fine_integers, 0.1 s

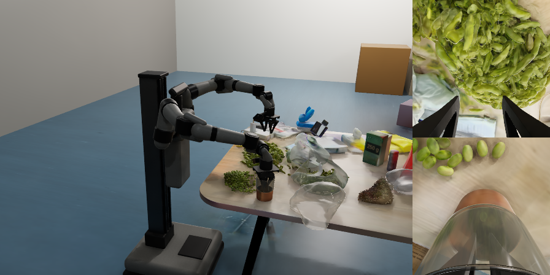R 547 -250 60, 0 -1 -100, 84 53 -1, 12. L 489 195 172, 0 -1 -100, -85 52 0, 44. Base. Camera 742 -1731 830, -28 90 -34, 95 30 0
54718,-24975,5983,15140,27508,-152,1217,48869,19534,17208,15384,-27355,65,4408,0,0,0

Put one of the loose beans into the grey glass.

54810,-24853,6189,15031,27528,-39,1462,48874,19562,17192,15416,-27345,58,4474,0,0,4
